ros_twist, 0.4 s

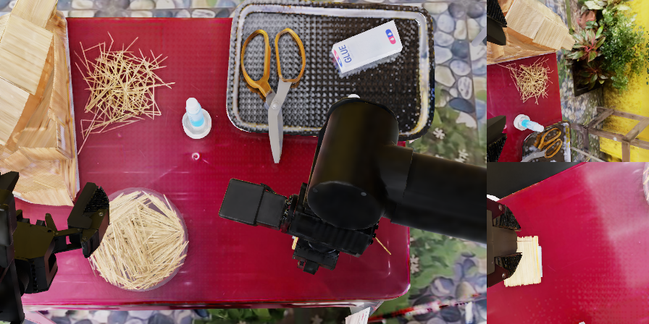R 301 -95 37, 0 1 -100, 95 -31 0, 0. L 367 226 236, 78 -13 -61, -16 -99 1, 82. Camera 175 4 1108, 23 0 -97, -1 -100 0

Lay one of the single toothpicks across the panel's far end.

right_twist: {linear: {x: -0.001, y: 0.000, z: -0.006}, angular: {x: 0.00, y: 0.01, z: 0.02}}
right_gripper: {position: 0.000}
left_twist: {linear: {x: 0.000, y: 0.000, z: 0.000}, angular: {x: 0.00, y: 0.00, z: 0.00}}
left_gripper: {position: 0.082}
